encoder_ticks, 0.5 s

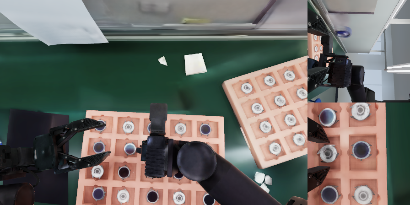R joints -1 -14 47 -93 -83 37 -72, 195 -13 60, 5 0 -100, -8 -100 0, 47. L joints 20 22 -6 -76 31 -42 -83, 218 111 285, 21 -97 10, -98 -21 0, 63. Camera 179 5 785, 24 -2 -97, -2 -100 2
2039,1890,2583,995,1108,2470,1226,47,2281,2296,1977,1185,2398,1565,1102,63

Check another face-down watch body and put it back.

2005,1891,2631,1065,1112,2425,1278,47,2281,2296,1977,1185,2398,1565,1102,63
